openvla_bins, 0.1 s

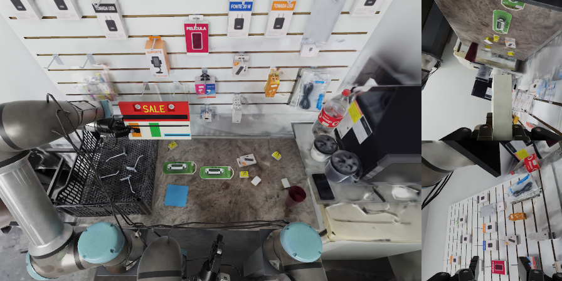R 40 401 911, 31 -94 -9, -3 -10 99, 52. L -332 -53 1034, 99 12 10, 0 -65 76, 17. Camera 1162, 0 -55 -83

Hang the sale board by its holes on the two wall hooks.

128 128 128 128 128 128 152 128 123 129 126 128 128 0
